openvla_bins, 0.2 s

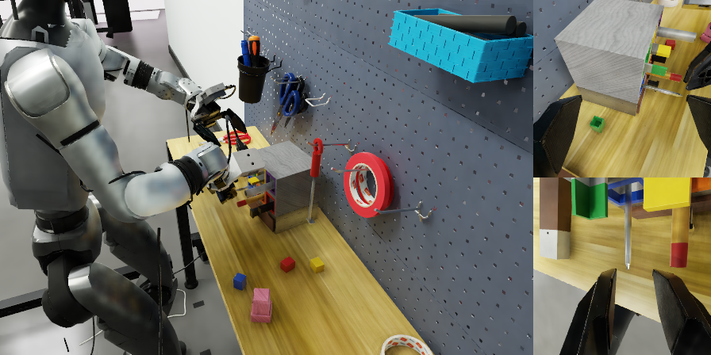R -81 27 904, 14 34 93, 43 83 -37, 27. L -83 -96 967, 69 67 -27, -65 42 -64, 82. Camera 605, 0 -84 -55

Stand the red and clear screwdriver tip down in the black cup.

128 129 140 131 135 128 82 128 128 128 128 128 128 255
